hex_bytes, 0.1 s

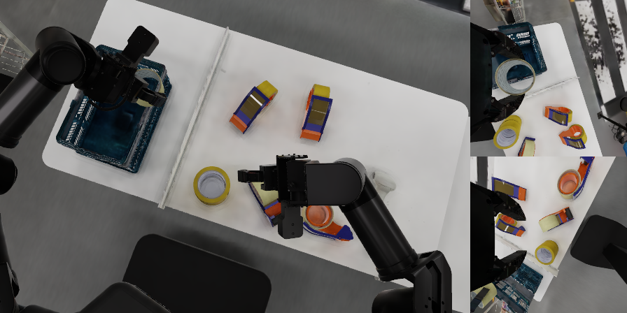R 77 1085 165, -25 94 21, -97 -23 -12, 80. L -211 1061 383, 19 94 27, 79 2 -62, 85. Camera 1293, 1 98 19, 100 -1 0

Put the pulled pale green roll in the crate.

84A7CA88D86F8506BF3277DA69A86386780178990B
